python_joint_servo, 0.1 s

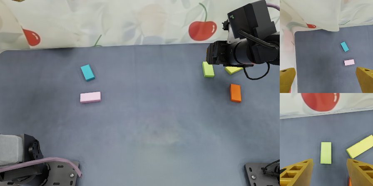R joints 28 80 42 -13 18 22, 334 -192 103, 67 1 -74, -1 -100 -2, 52. L joints 12 76 99 -84 6 10, 273 353 322, 49 1 -87, 1 -100 -1, 94. Camera -101 58 537, 56 0 -83, 1 -100 1
right.servo_j([0.484, 1.399, 0.739, -0.235, 0.318, 0.389])
right.gripper.move(0.052)
left.servo_j([0.218, 1.330, 1.719, -1.460, 0.100, 0.181])
left.gripper.move(0.094)

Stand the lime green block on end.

right.servo_j([0.516, 1.453, 0.707, -0.151, 0.369, 0.416])
